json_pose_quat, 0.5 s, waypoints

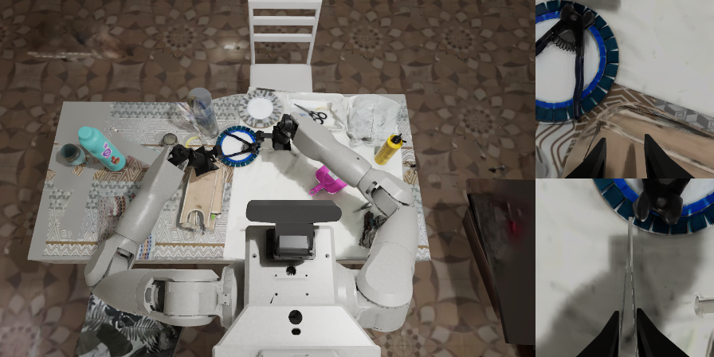R 595 12 100, 1 23 -97, 100 6 2, 13. L 502 257 122, 17 -52 -84, -96 -28 -2, 30. Camera -15 51 1409, 34 0 -94, 1 -100 1
{"right": {"position": [0.595, 0.012, 0.100], "rotation": [0.077, -0.682, -0.722, -0.086], "gripper": 0.013}, "left": {"position": [0.502, 0.257, 0.122], "rotation": [0.162, 0.766, -0.576, 0.236], "gripper": 0.030}}

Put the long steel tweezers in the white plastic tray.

{"right": {"position": [0.753, -0.080, 0.076], "rotation": [0.053, -0.859, -0.492, -0.133], "gripper": 0.000}, "left": {"position": [0.503, 0.257, 0.122], "gripper": 0.031}}
